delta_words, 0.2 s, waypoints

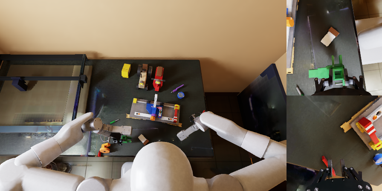R 301 1105 334, 2 96 26, -65 -19 73, 18. L -119 1076 235, 50 87 -4, -7 -1 -100, 23. Camera 1191, 0 91 42, 100 0 0

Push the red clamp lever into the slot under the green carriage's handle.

R right 17 down 7 near 10 tipaway 3 ccw 5 tipright 7 close 1 L right 0 tipaway 0 close 23
